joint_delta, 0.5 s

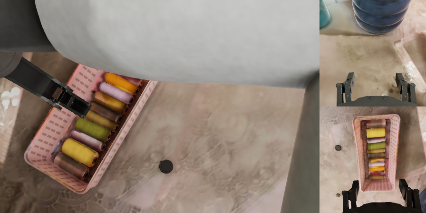R joints 114 0 -107 -98 28 18 70, 280 78 178, 0 0 -100, 33 95 0, 71. L joints 75 33 -82 -125 -52 33 -53, 257 438 240, 74 -30 -60, -36 -93 1, 72. Camera 187 -178 692, 18 24 -95, 20 -96 -20

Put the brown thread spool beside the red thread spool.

done
